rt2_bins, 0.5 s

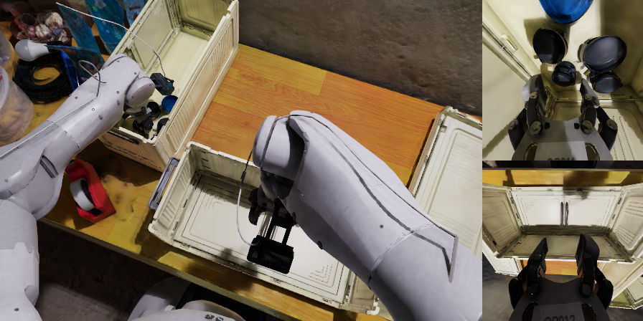R 325 -8 281, -19 -3 -98, -2 100 -2, 55. L 505 438 57, 2 18 -98, -40 -90 -17, 66. Camera 182 6 938, 33 12 -93, 35 -94 0

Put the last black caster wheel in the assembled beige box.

0 128 128 128 128 128 128 141 115 124 203 110 103 152 120
